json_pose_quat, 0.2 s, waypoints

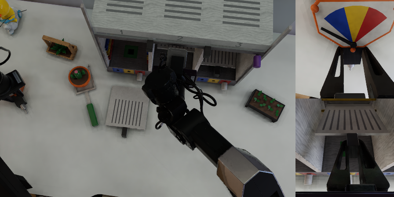R 455 20 141, 91 4 -42, 5 -100 0, 14. L 306 464 23, -7 -6 -100, 69 -72 0, 26. Camera 147 42 855, 25 4 -97, 16 -99 0
{"right": {"position": [0.455, 0.020, 0.141], "rotation": [0.010, -0.843, -0.020, -0.538], "gripper": 0.014}, "left": {"position": [0.306, 0.464, 0.023], "rotation": [0.017, 0.928, 0.371, -0.044], "gripper": 0.026}}

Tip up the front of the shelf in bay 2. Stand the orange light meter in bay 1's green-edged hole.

{"right": {"position": [0.450, 0.021, 0.143], "rotation": [0.013, -0.842, -0.019, -0.539], "gripper": 0.000}, "left": {"position": [0.305, 0.463, 0.021], "rotation": [0.020, 0.927, 0.370, -0.049], "gripper": 0.000}}
